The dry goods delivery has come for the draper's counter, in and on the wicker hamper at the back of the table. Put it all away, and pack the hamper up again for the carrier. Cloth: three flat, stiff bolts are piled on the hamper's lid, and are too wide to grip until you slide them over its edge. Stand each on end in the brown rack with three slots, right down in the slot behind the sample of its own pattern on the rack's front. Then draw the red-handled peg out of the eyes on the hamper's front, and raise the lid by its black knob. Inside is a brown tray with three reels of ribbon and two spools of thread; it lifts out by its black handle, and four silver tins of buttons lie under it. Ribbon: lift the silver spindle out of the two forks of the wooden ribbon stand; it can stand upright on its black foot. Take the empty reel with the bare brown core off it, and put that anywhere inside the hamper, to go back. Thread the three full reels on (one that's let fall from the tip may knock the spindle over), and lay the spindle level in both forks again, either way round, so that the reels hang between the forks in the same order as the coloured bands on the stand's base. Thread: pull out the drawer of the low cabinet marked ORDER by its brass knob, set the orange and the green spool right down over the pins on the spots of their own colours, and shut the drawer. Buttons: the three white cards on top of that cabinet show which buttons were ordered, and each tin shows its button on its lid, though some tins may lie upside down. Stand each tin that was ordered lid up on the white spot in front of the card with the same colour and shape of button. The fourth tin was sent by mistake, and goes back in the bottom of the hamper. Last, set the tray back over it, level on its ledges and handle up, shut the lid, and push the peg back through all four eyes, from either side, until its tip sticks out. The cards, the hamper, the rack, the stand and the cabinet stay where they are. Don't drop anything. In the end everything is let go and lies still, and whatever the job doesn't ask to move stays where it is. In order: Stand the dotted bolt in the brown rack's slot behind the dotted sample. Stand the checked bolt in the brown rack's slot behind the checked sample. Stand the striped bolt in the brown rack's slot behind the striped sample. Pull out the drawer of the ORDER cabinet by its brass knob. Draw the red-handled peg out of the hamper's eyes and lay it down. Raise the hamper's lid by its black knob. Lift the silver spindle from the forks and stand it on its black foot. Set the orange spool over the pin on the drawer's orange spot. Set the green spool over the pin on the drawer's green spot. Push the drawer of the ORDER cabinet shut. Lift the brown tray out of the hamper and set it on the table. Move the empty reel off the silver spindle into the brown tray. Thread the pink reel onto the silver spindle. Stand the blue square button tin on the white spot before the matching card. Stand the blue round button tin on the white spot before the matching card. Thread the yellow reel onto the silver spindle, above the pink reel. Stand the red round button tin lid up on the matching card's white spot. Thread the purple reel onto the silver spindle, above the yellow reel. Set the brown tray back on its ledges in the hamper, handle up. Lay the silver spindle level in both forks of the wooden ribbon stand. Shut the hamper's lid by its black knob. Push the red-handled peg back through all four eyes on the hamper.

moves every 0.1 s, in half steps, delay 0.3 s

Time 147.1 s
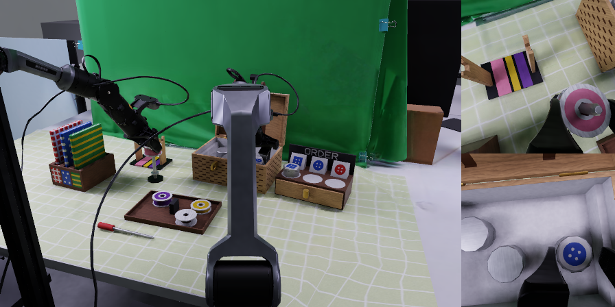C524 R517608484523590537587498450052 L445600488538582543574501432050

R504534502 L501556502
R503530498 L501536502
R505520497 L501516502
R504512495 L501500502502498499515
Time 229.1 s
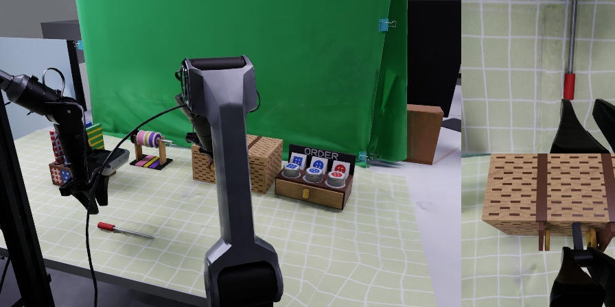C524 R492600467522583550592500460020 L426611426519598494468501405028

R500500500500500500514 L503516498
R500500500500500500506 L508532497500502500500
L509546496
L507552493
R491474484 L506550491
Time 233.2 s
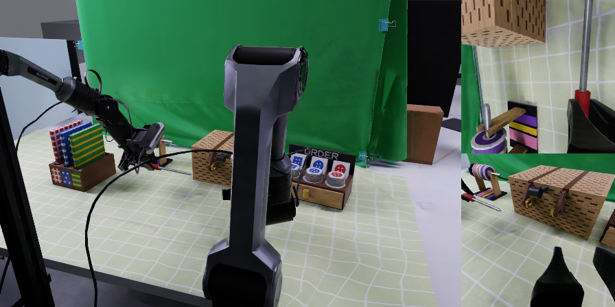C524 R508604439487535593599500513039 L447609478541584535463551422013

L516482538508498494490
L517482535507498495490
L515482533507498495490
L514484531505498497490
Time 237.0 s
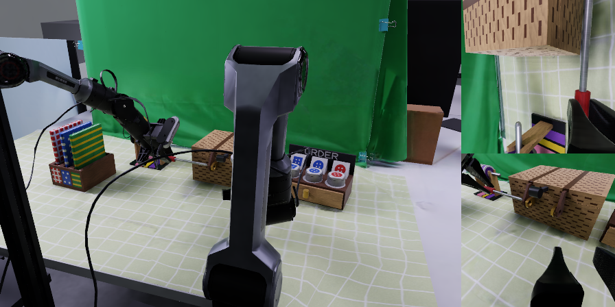C524 R508604439487535593599500514039 L456607487544580540466557425013

L505500497
L511500495
L514500493
L515498494
L515498494
L514498493
L514500493
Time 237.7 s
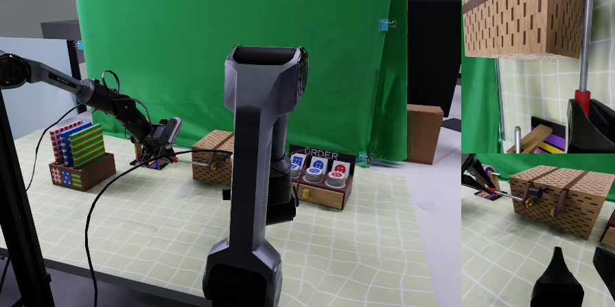C524 R508604439487535593599500514039 L458608486545580540466557425013

L515498490
L513498491
L513498491
L513500491
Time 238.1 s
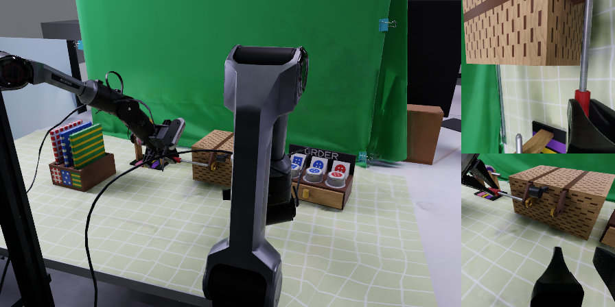C524 R508604439487535593599500514039 L461608486545580541465557426013

L512498492
L512498492
L512500492
L512500492
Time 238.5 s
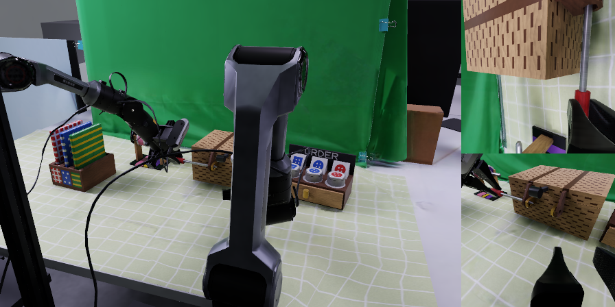C524 R508604439487535593599500514039 L463608484545580541465558426013

L512498492
L512498492496498501490
L512498492
L512498492
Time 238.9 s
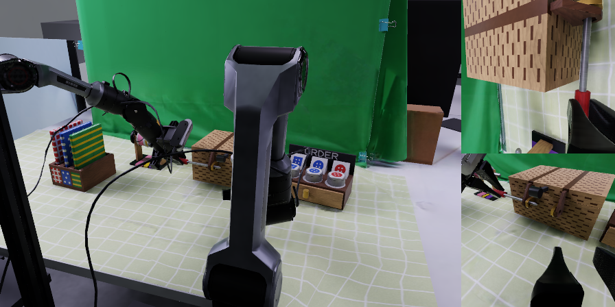C524 R508604439487535593599500514039 L466608483545580541466557426013

L513500491
L513498491
L512498492
L512498492
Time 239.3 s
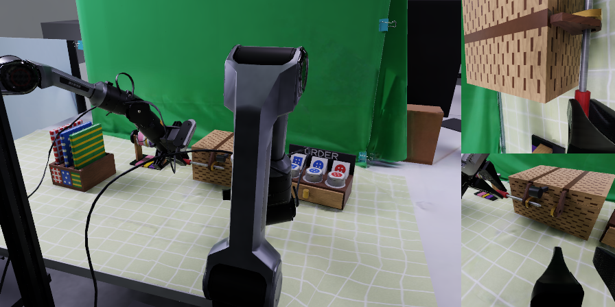C524 R508604439487535593599500514039 L468608482545580540465557425013

L512498492
L512498492
L512498492
L512498492
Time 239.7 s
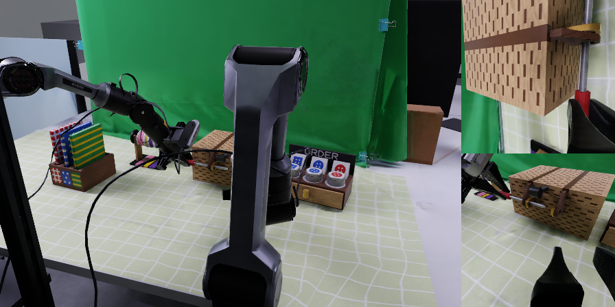C524 R508604439487535593599500514039 L471608481545580540466557425013

L512498492
L512498492
L510498493
L510500493
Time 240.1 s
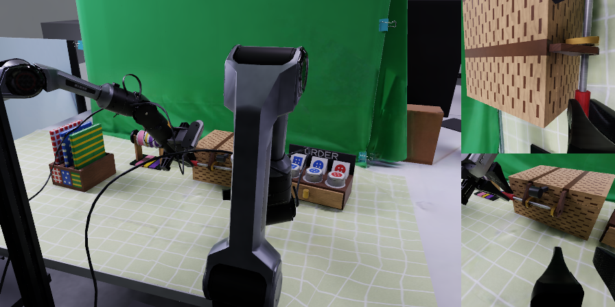C524 R508604439487535593599500514039 L473608480545580540466557425013

L512500492
L510500493
L512498492
L512498492
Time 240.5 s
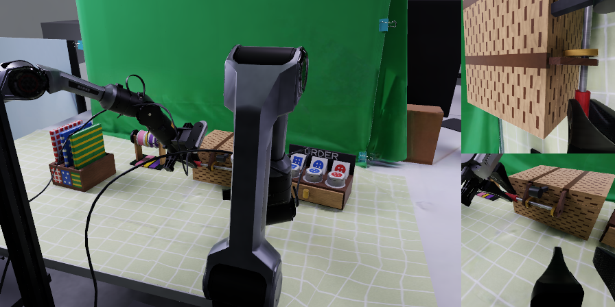C524 R508604439487535593599500514039 L475608479545580540466557425013

L510498493
L510498493
L510498493
L510498493
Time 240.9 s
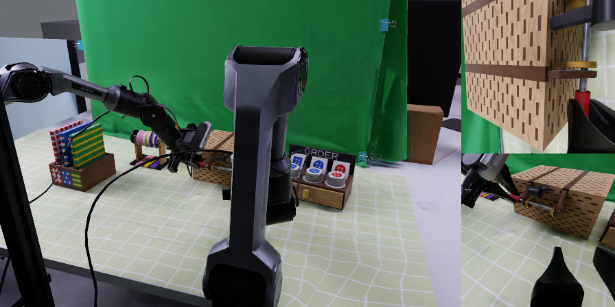C524 R508604439487535593599500514039 L478608478545580540466557425013

L507498495
hold
hold
L496498501
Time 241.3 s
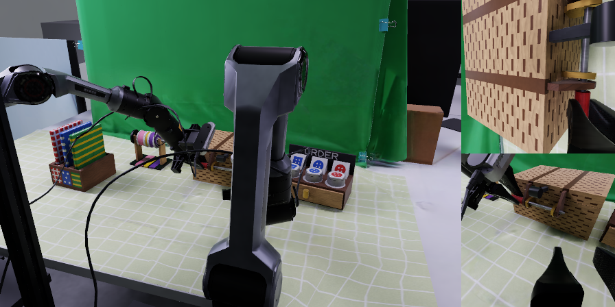C524 R508604439487535593599500514039 L480608477545580540466557425013

L496498501
L496500501
hold
hold
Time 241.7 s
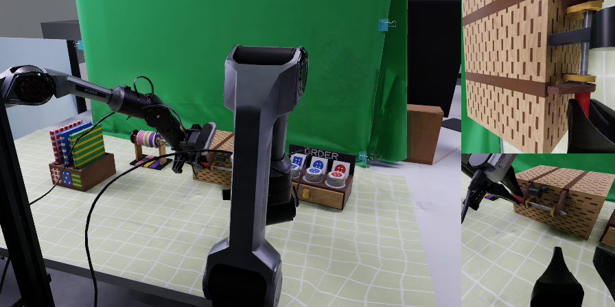C524 R508604439487535593599500514039 L481608477545580540466556425013

hold
hold
hold
L500498500502500499514
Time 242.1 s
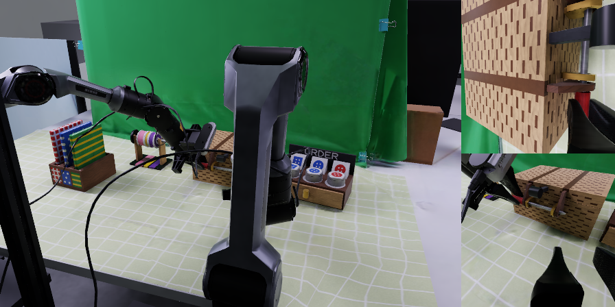C524 R508604439487535593599500514039 L480608477544581540466556424013

L500498500502500499514
L500498500499500498511
hold
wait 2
L485474486
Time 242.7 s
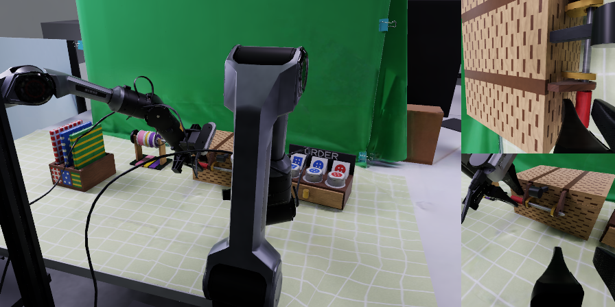C524 R508604439487535593599500514039 L480608477544580540466556425025

L472450473
L450432469
L436428466
L427436465
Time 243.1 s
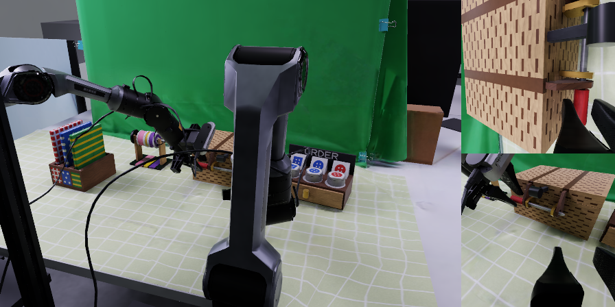C524 R508604439487535593599500514039 L479607476544580540466556425025

L425444464
L447466476
L470486489
L488500496
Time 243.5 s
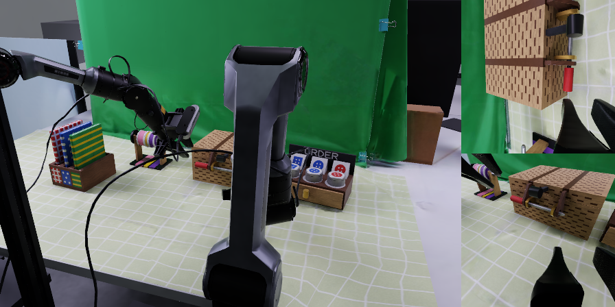C524 R508604439487535593599500514039 L470594470546579540466557426025

L491506497
L492506498
L492506498
L494502499
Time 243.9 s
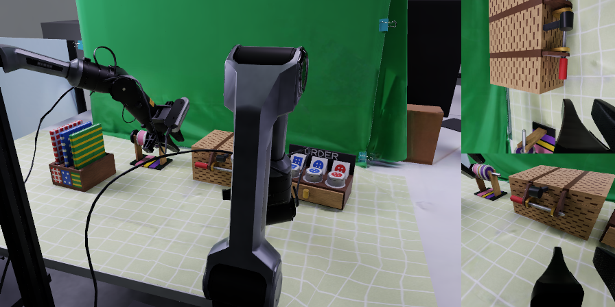C524 R508604439487535593599500514039 L466590468546579540466558426025

hold
hold
hold
hold
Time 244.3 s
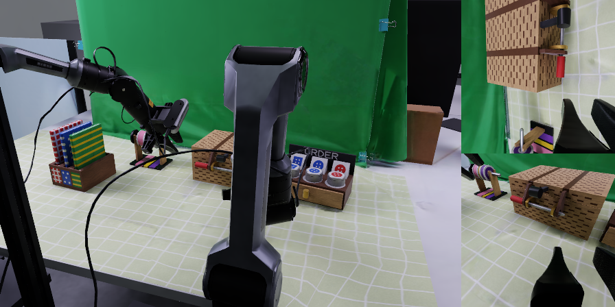C524 R508604439487535593599500514039 L465591468545580540466556425025

hold
hold
hold
hold
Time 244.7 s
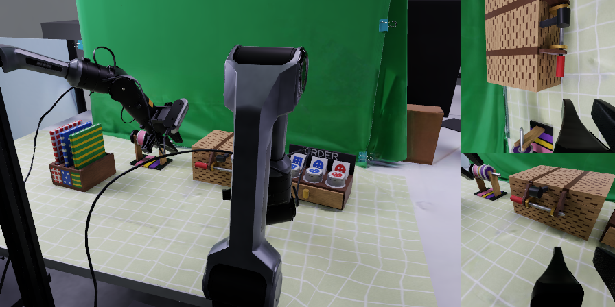C524 R508604439487535593599500514039 L465591468545580540466556425025

hold
hold
hold
hold
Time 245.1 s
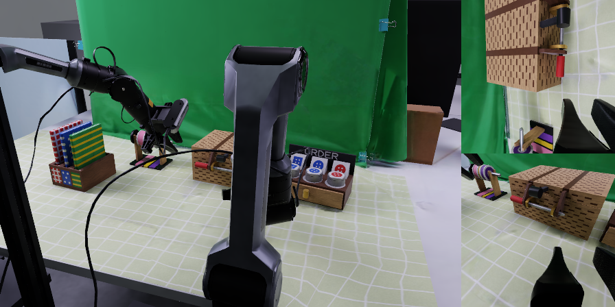C524 R508604439487535593599500514039 L465591468545580540466556425025

hold
hold
hold
hold
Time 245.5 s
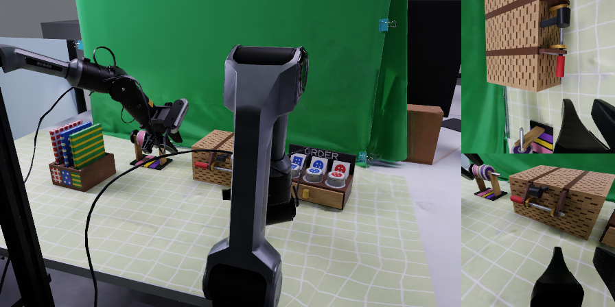C524 R508604439487535593599500514039 L465591468545580540466556425025

done
